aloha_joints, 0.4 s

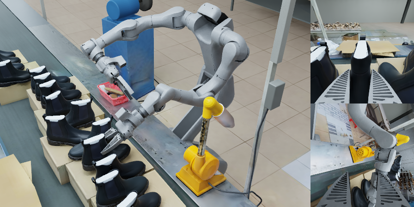R joints 12 -30 -96 -41 47 79 75, 513 20 357, -21 83 -52, 24 56 79, 79. L joints 51 -12 1 -103 18 60 -9, 762 167 233, 88 -4 -47, -5 -100 0, 57. Camera 1226 1317 1312, -46 -69 -56, -83 55 0
[0.894, -0.204, 0.016, -1.798, 0.311, 1.039, -0.156, 0.48, 0.218, -0.529, -1.676, -0.714, 0.814, 1.383, 1.304, 0.66]

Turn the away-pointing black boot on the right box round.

[0.902, -0.199, 0.008, -1.783, 0.303, 1.039, -0.158, 0.14, 0.218, -0.529, -1.677, -0.714, 0.813, 1.383, 1.302, 0.67]
